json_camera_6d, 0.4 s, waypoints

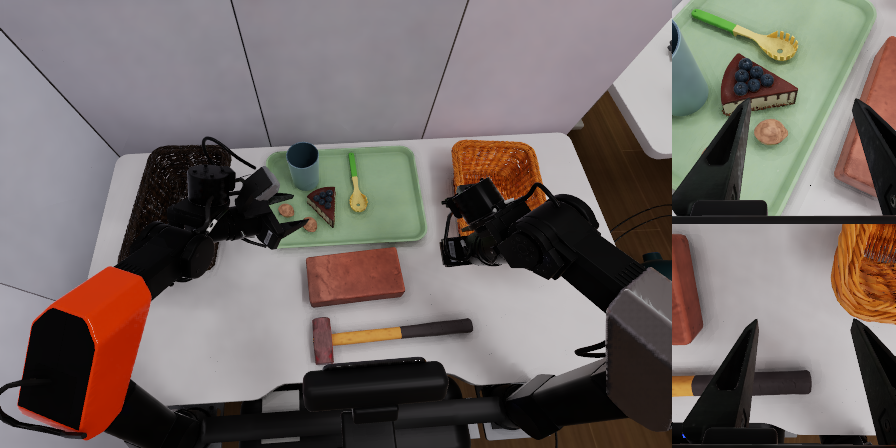R 239 55 667, 1 10 99, 99 -13 0, 53. L -81 -23 683, 76 -21 62, 52 76 -39, 59. Camera 766, 0 -42 -91
{"right": {"position": [0.239, 0.055, 0.667], "rotation": [-0.125, -0.987, 0.105, 0.992, -0.126, 0.000], "gripper": 0.053}, "left": {"position": [-0.081, -0.023, 0.683], "rotation": [0.391, -0.614, -0.686, 0.521, 0.762, -0.385], "gripper": 0.059}}

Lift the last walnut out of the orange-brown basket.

{"right": {"position": [0.317, 0.008, 0.693], "rotation": [0.309, -0.948, 0.079, 0.937, 0.289, -0.198], "gripper": 0.054}, "left": {"position": [-0.037, 0.010, 0.658], "rotation": [0.345, -0.551, -0.760, 0.412, 0.816, -0.405], "gripper": 0.060}}
